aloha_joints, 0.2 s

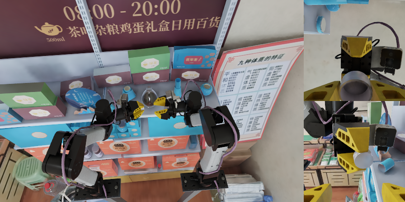R joints 6 101 37 74 -84 11, 301 -53 150, 0 100 2, 100 0 -2, 48. L joints -15 88 33 49 59 -89, 307 19 151, 27 -96 -5, 8 -3 100, 27. Camera -153 -19 867, 57 -2 -82, -7 -100 -3
[-0.263, 1.532, 0.569, 0.856, 1.031, -1.549, 0.28, 0.104, 1.760, 0.637, 1.297, -1.465, 0.192, 0.51]

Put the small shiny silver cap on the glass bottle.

[-0.265, 1.555, 0.565, 1.006, 1.092, -1.613, 0.00, 0.104, 1.760, 0.637, 1.297, -1.465, 0.192, 0.50]
